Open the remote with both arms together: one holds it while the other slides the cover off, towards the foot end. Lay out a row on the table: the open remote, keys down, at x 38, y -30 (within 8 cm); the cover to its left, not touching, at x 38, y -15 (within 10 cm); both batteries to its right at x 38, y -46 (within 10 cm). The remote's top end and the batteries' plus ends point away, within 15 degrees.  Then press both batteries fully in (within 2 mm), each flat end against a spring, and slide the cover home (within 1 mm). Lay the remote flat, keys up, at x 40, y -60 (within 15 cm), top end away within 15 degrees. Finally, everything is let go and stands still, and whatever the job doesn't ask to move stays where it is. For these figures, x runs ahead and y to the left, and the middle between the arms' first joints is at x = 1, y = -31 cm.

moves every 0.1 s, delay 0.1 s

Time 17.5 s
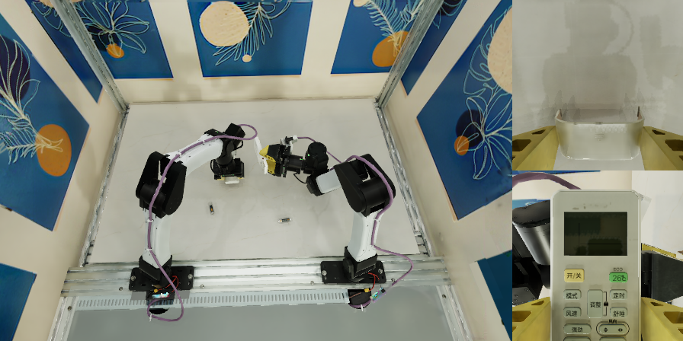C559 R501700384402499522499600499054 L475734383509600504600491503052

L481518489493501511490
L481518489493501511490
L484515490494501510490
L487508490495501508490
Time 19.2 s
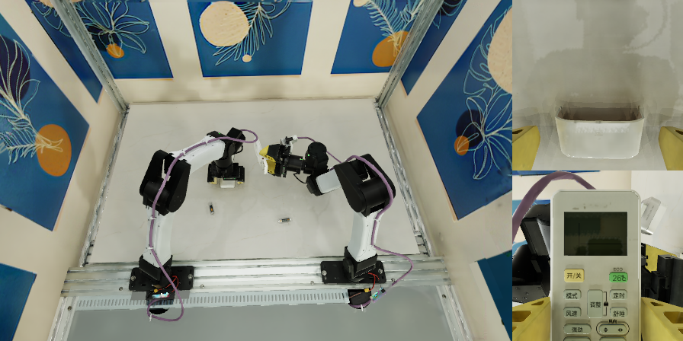C559 R501700384402500522499600499054 L470738380499600499600501502079

hold
L509486499499500494500
L517473498498500490500
L524459504500500479500
L531445512505500469500
L531437517509499460500
L529433523512499454500
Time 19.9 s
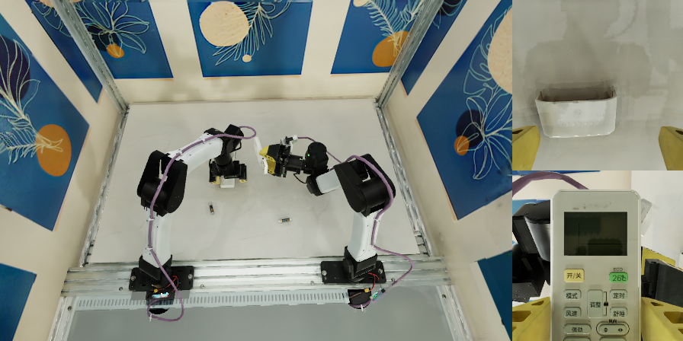C559 R501700384402500522499600499054 L475732380514599496599487503079

L527440521513500452500
L527448519513502451500
L529449520516504451500
L529443523519505450500
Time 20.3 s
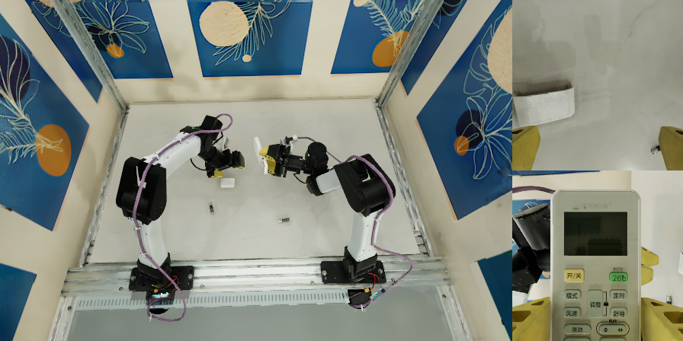C559 R501700384402500522499600499054 L477722383550586503586450508079

L528435527524505450500
L526429528527505450500
L522424524530505451500
L518420520532505452500
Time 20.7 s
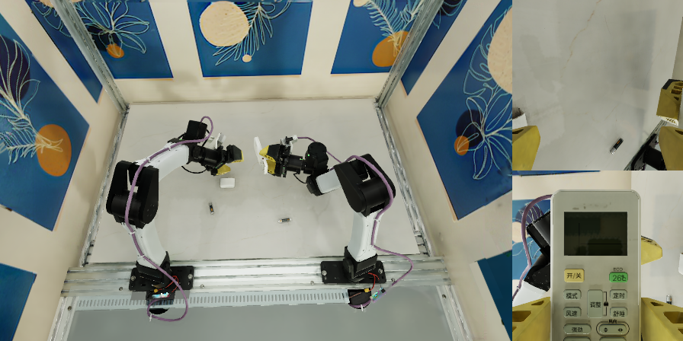C559 R501700384402500522499600499054 L482715388580559513559419501079

L514419513530504455500
L511418507529503457500
L510443503509499461500
L509472499489497464500
